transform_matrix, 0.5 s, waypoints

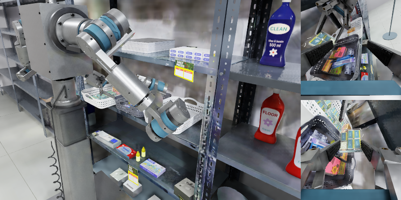R 423 -13 171, 47 82 -32, 44 9 89, 58. L 331 15 139, 44 -81 -38, -84 -23 -49, 93. Camera -352 -954 551, 65 67 -37, 72 -69 1
right matrix: -0.761 0.444 0.473 0.423 0.564 0.093 0.821 -0.013 0.320 0.891 -0.321 0.171; gripper: 0.058
left matrix: -0.308 -0.844 0.440 0.331 -0.534 -0.229 -0.814 0.015 0.788 -0.485 -0.380 0.139; gripper: 0.093

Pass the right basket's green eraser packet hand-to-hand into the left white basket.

right matrix: -0.762 0.444 0.473 0.423 0.564 0.093 0.821 -0.013 0.320 0.891 -0.321 0.171; gripper: 0.047
left matrix: -0.484 -0.465 0.741 0.378 -0.791 -0.129 -0.598 0.040 0.374 -0.876 -0.305 0.171
